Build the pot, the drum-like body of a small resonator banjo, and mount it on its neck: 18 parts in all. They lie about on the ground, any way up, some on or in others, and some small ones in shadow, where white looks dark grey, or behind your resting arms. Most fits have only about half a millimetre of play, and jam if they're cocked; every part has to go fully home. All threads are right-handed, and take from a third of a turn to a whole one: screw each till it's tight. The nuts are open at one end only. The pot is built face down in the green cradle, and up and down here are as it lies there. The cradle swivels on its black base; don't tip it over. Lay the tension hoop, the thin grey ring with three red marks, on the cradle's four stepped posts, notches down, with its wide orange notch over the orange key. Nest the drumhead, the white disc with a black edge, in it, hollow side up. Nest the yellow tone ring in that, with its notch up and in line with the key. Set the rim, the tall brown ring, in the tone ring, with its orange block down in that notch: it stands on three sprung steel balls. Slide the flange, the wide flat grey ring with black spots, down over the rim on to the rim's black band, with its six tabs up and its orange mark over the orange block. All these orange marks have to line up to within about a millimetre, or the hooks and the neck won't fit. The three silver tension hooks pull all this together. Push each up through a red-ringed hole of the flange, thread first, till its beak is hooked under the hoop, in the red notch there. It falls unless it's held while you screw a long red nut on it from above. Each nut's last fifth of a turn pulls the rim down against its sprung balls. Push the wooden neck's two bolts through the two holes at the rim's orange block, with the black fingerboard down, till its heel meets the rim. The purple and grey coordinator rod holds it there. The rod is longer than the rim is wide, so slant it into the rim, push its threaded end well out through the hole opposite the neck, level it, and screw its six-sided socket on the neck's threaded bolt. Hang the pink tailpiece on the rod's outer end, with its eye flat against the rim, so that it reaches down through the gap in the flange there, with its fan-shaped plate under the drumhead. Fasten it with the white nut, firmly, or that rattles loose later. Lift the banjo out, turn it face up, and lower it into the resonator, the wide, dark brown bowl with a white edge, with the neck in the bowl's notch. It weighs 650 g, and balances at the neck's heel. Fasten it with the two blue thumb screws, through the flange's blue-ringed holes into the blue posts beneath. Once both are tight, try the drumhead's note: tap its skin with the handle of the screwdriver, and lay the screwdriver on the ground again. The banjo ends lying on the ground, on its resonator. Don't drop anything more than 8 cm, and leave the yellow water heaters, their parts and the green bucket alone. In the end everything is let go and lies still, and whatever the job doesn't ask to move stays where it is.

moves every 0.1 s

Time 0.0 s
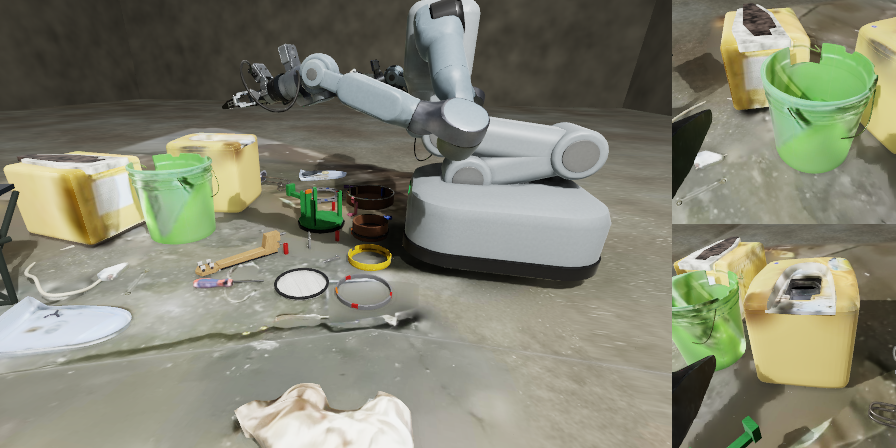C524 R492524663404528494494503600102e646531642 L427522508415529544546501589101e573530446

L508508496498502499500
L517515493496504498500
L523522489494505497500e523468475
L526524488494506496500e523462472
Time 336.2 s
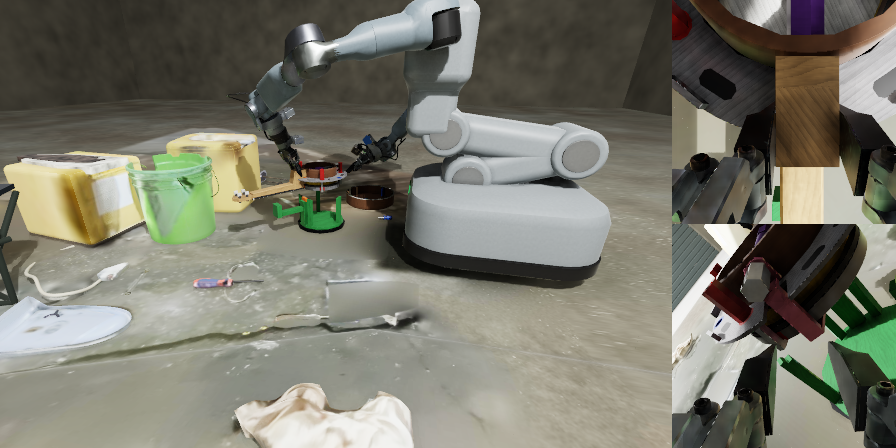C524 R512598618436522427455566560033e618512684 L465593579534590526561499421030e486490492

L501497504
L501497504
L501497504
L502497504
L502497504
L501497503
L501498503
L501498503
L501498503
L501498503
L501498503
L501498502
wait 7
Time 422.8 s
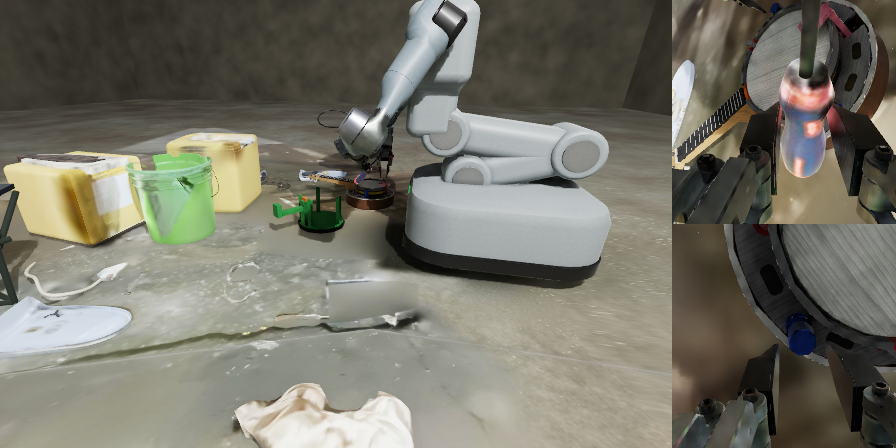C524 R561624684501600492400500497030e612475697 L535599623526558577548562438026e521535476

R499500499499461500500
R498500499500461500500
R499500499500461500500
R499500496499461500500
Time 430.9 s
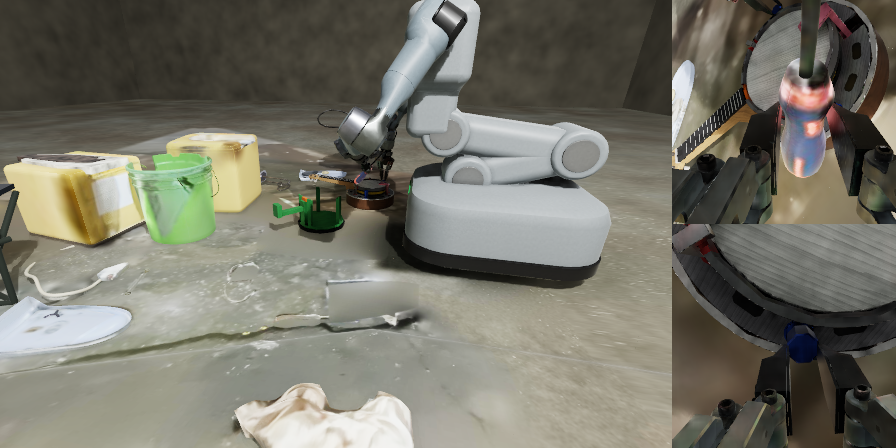C524 R561630684495600492416500555017e612478697 L535599623526558577548562438026e521535476

R501501499501524500500
R500501499500525500500
R500501499500525500500
R500501499500524500500
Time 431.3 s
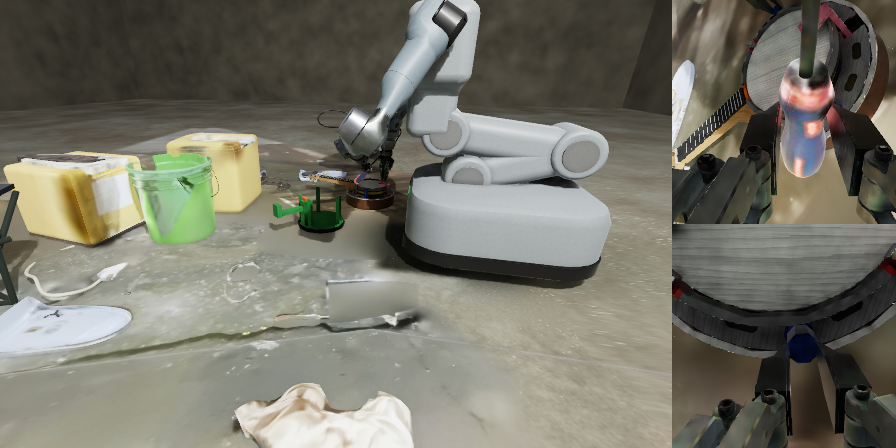C524 R561630684494600494438501578017e612477697 L535599623526558577548562438026e521535476

R500501499500524501500
R500501499500524501500
R500501499500524500500
R499501499500523500500
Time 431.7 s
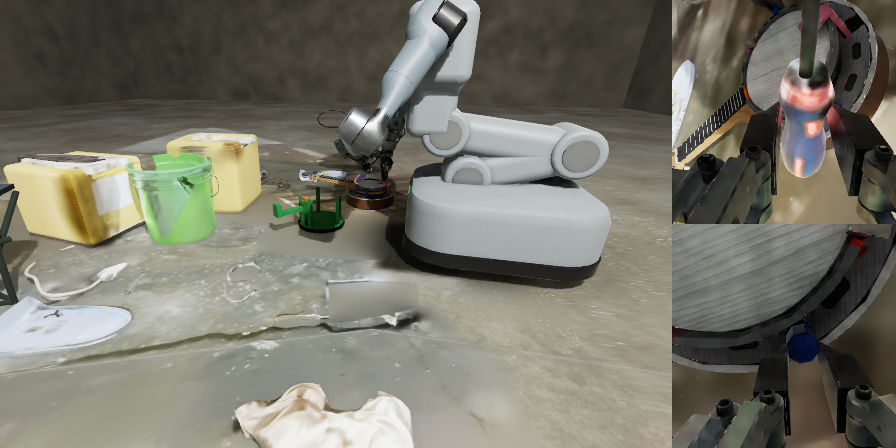C524 R562630683492600497473501596019e613477697 L535599623526558577548562438026e521535476

R499501498500522500504
R499501499500513500500
R499500499500503501500
hold
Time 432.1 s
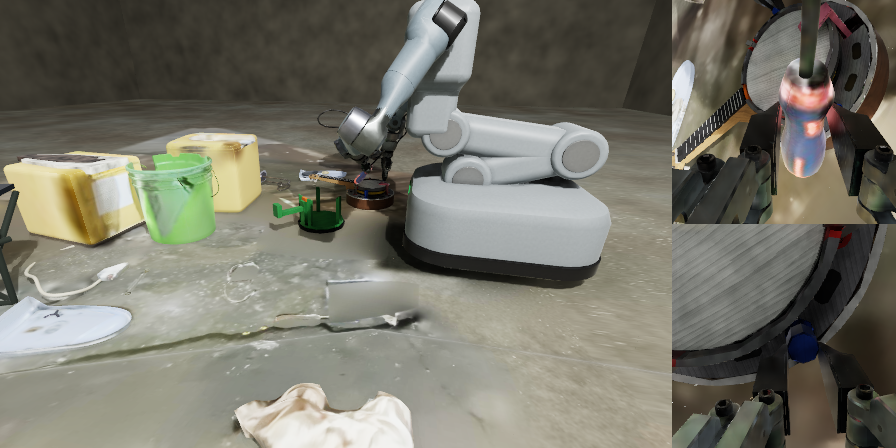C524 R562630683491600498487500599019e613477696 L535599623526558577548562438026e521535476

Re504503499
Re504504498
hold
hold
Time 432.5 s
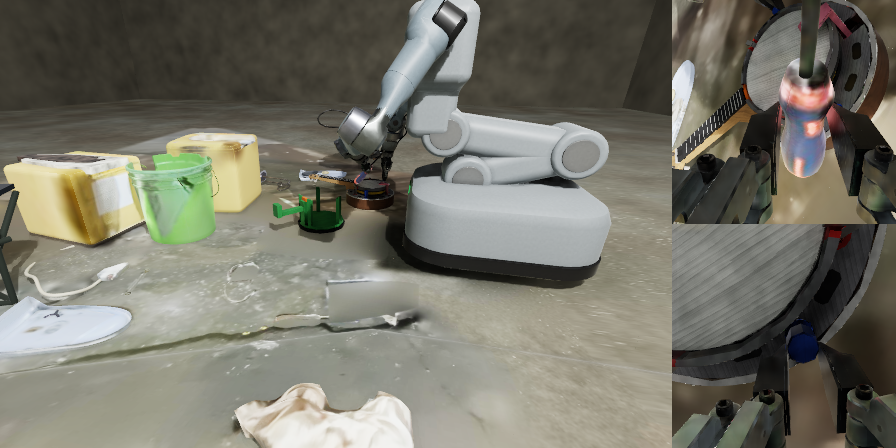C524 R562630683491600499487500599019e614477696 L535599623526558577548562438026e521535476

hold
hold
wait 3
R499500499500501500514
R499500500500501500506
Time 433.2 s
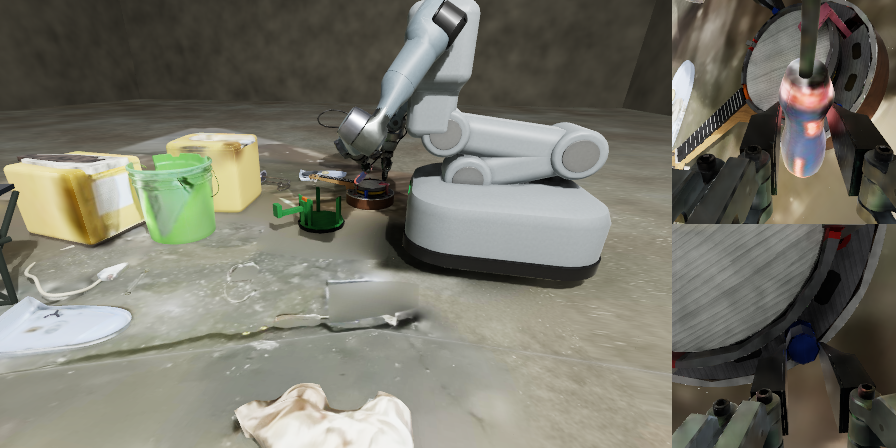C524 R561630683491600499488500599024e614478696 L535599623526558577548562438026e521535476

hold
hold
hold
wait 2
R499491501500499501500 L505501512
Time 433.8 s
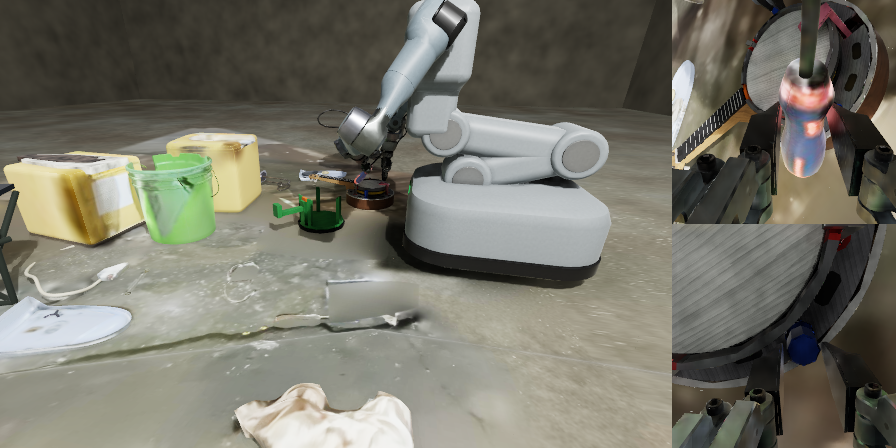C524 R561630683490600498488500599025e613476696 L535599624526558577548562438026e521536478

R498482502499498503500 L510502523
R496482506497494509505 L516502530
R497488507495491513505 L516505530
R501492511495490514500 L516505531
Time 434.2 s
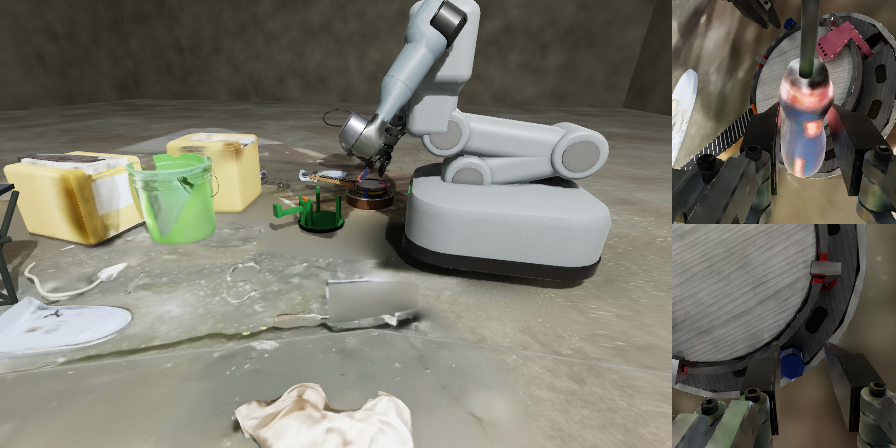C524 R556623685474596491479504598028e605465698 L540599636526557578548562438026e521540488

R500493514495490514500 L516505531
R499495515495490514511 L515505531
R497497516496491515510 L515505530499501500490
R500500511498495509508 L509504518
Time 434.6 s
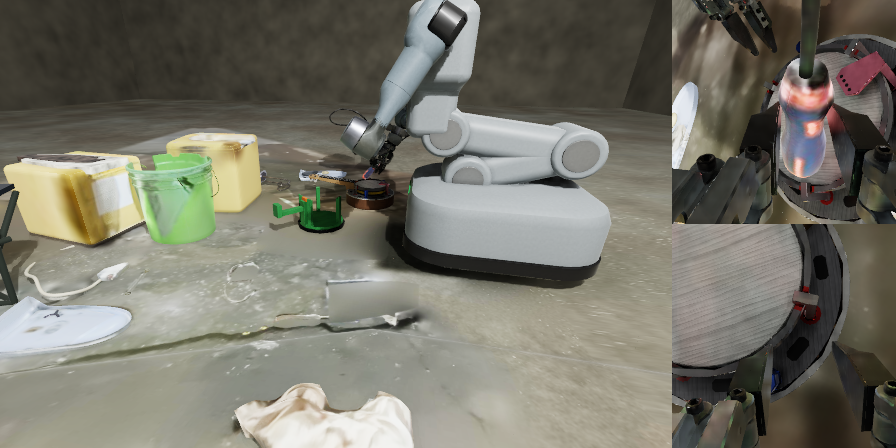C524 R553620688458588480466505594037e604465698 L545600647527557577547562438026e523543499

R501501510498495507509 L507507514
R496498507497493510508 L505511514
R496498511497495510505 L508509516
R498499508499497506500 L505506508
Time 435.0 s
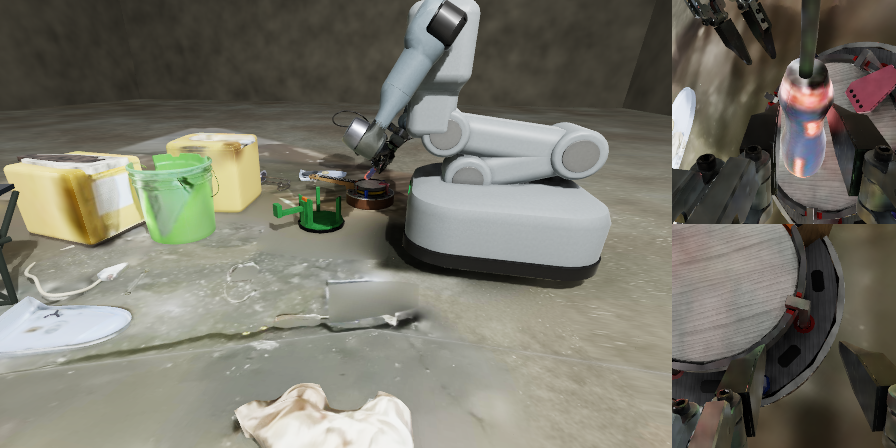C524 R553620691449581472458505591046e610472697 L548603654527558577547562437026e524545506

R496499509499496507507 L501509501
R494497507497495509508 L499512499
R495498510498496509506 L500513498
R495498509499497507500 L501509499
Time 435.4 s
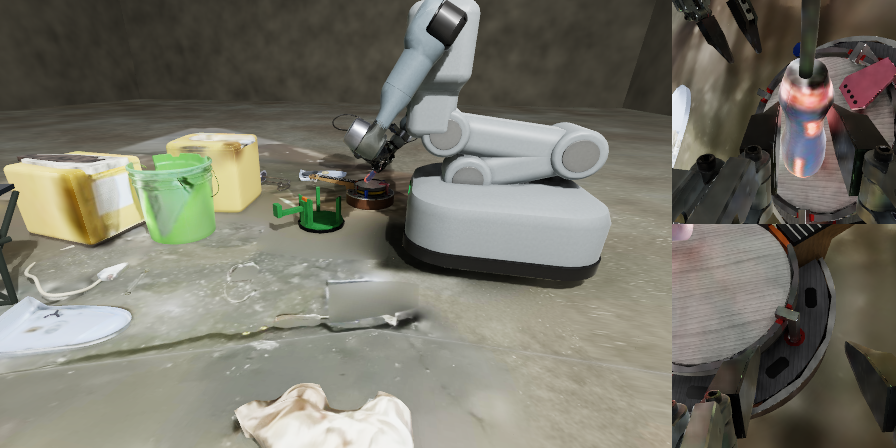C524 R551619693442574466452503588053e616479695 L548607654527558577547562437026e525545507

R495499508498496507507 L501504499
R495498507498495508507
R494498510498496509505
R495498509498496508500e517531486
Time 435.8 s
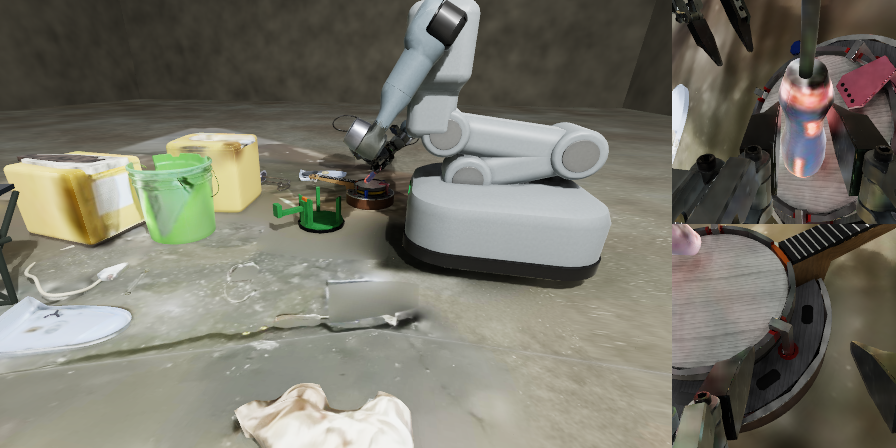C524 R549618694437566458446502584059e620487693 L548607653527558577547562437026e525545507

R497499508500498504500e513520490
R497498508
R500499503
R502501500
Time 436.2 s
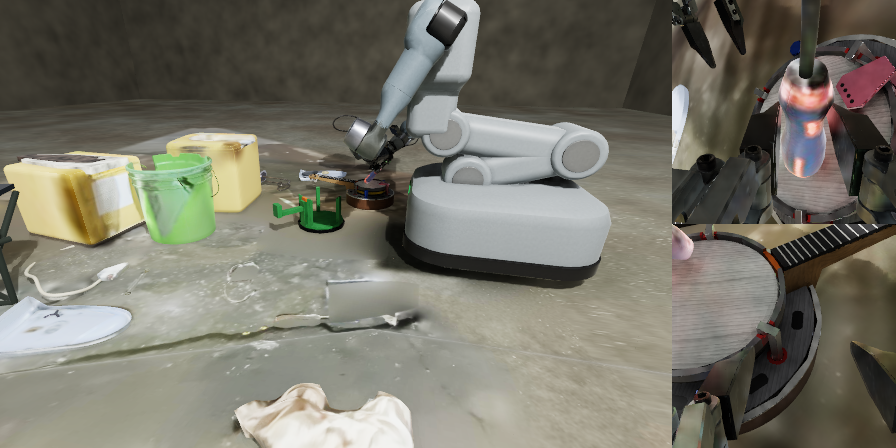C524 R548618696436564458446500584060e623492690 L548607653527558577547562437026e525546507

R502501500
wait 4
L499506500
L500511500
L499516500
L500515500
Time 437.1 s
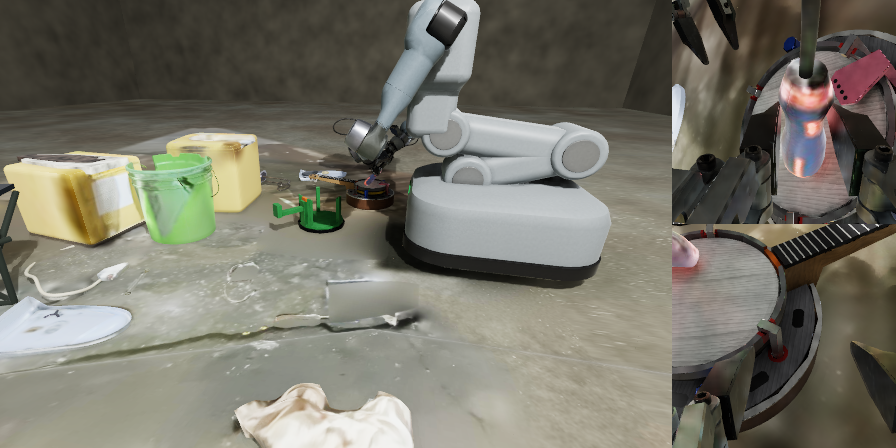C524 R548618696436564458445500584060e623492690 L549611654527557577547562437026e526546507

L499509500
L499507498
L498497498
L498488498
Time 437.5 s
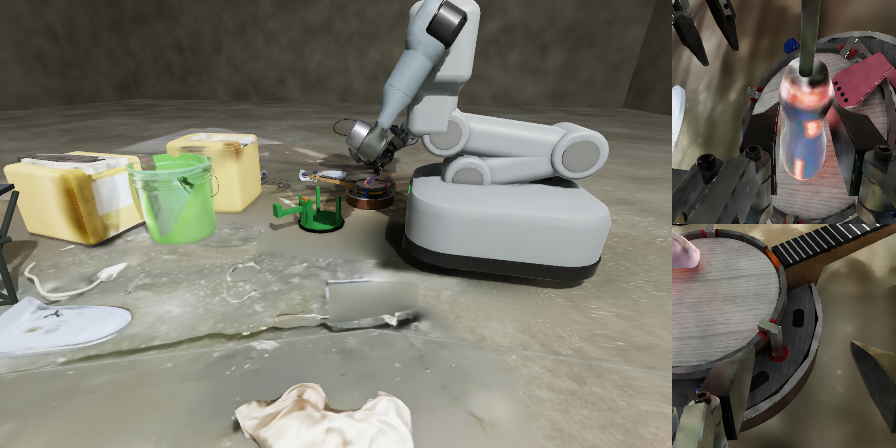C524 R548618696436564458445500584060e623492690 L549610653527558577547562437026e526546508

L498481498
L498475502
L499483502
L499492501
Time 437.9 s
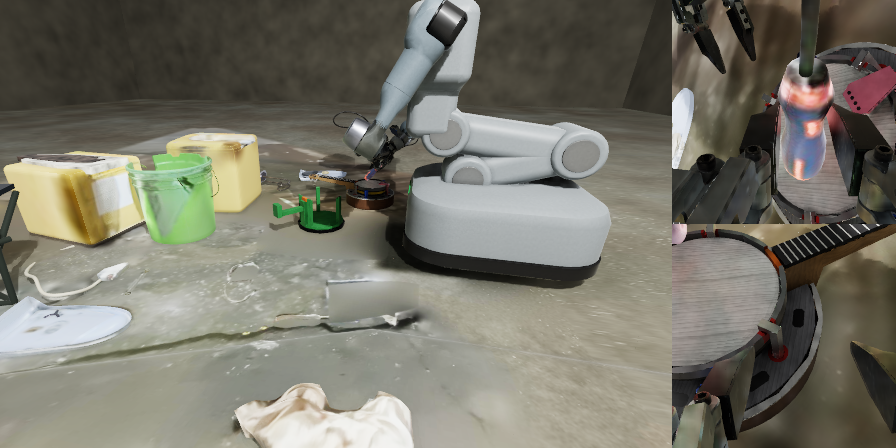C524 R548618696436564458445500584060e623492690 L549604654527558577547562437026e524545506

hold
hold
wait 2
L491504488499506508490
L484507475499513515490
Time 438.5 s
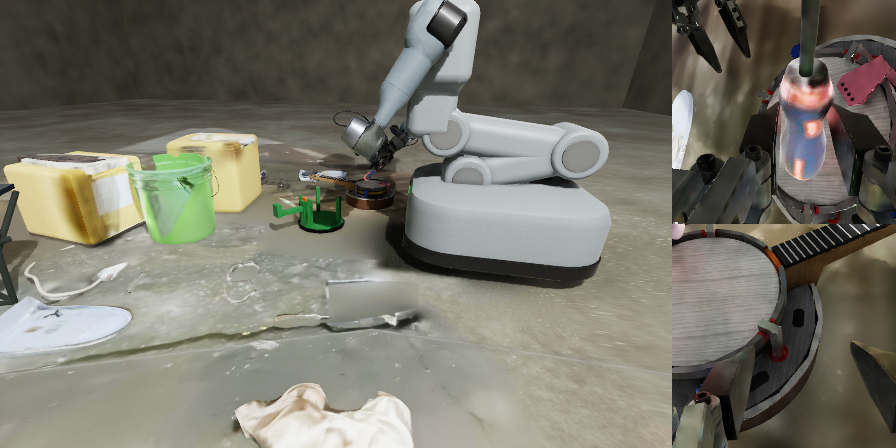C524 R548618696436564458445500584060e623492690 L547605650527560575539564434026e521543505

L477510463498518522490
L476511459497520525490
L477511458497521525490
L477511458497521525490
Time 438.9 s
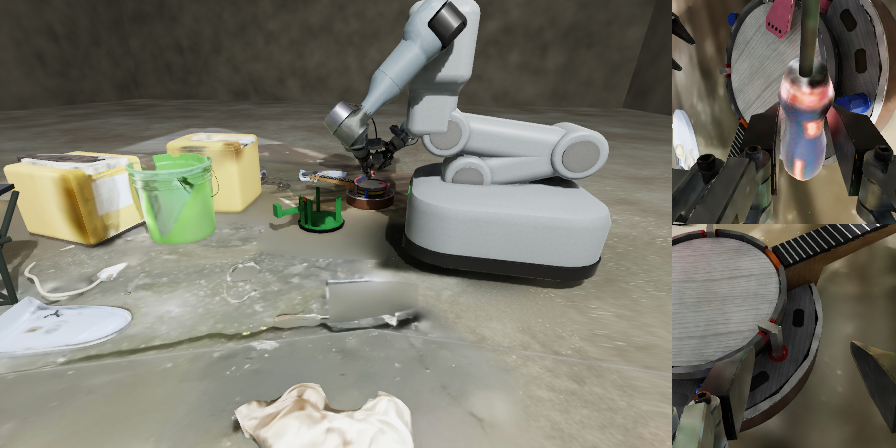C524 R548618696436564458445500584060e623492690 L537610634524572565495567426026e510533498

L477512457497520525490
L478511457497521525490
L479512457497521524490
L479512458497521524490e489480482
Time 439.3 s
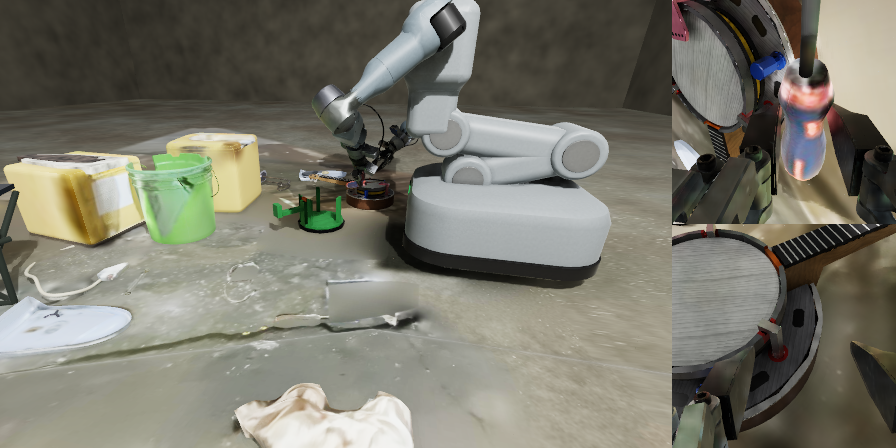C524 R548618696436564458445500584060e623492690 L527615616513582556451554432026e502523491

L487520462497521525490e493487487
L494526467497520524490
L505535472497521524490
L508542474497520524490
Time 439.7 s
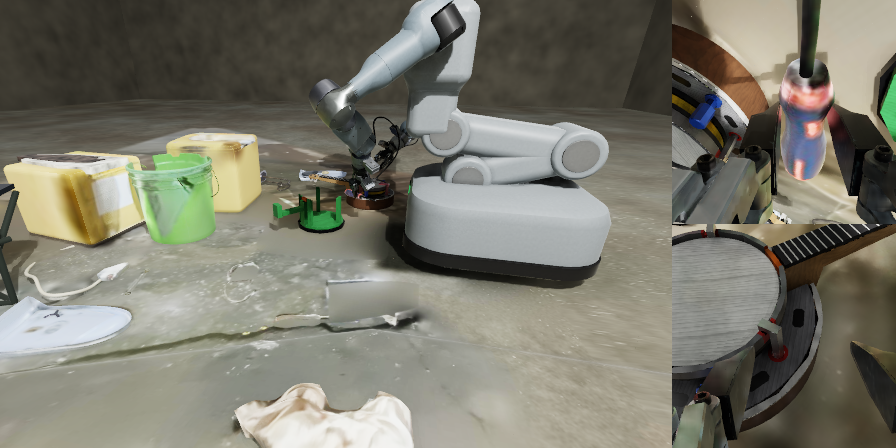C524 R548618696436564458445500584060e623492690 L524625605497586551418527450026e500521490

L514547476496520523490
L514550475496520523490
L510546481497514516490
L507541483497508509490
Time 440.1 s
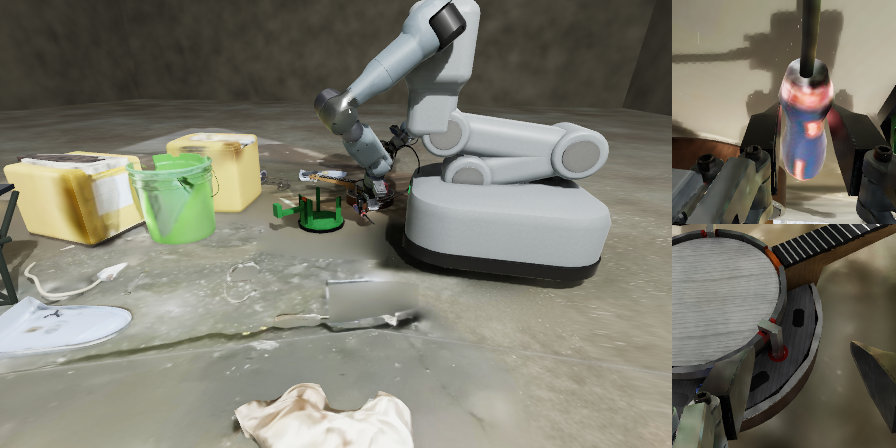C524 R548618696436564458445500584060e623492690 L529641598486586549405503469026e502525495

L500528492498503505490
L500519496e510511500
L500509500e507508497
L499504499
